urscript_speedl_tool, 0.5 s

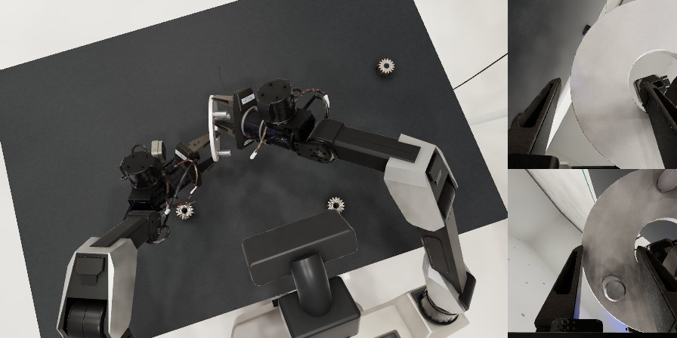R -75 713 260, -77 47 43, 4 71 -71, 45. L -87 789 203, 68 29 67, -5 -90 44, 64. Camera 930, 0 98 19, 100 0 0

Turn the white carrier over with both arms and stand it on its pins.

speedl(in_tool([0.000, 0.001, 0.001, 0.00, 0.00, 0.00]), a=5) # right
rq_move(251) # right
speedl(in_tool([0.002, 0.001, 0.015, 0.00, -0.01, -0.01]), a=5) # left
rq_move(196) # left
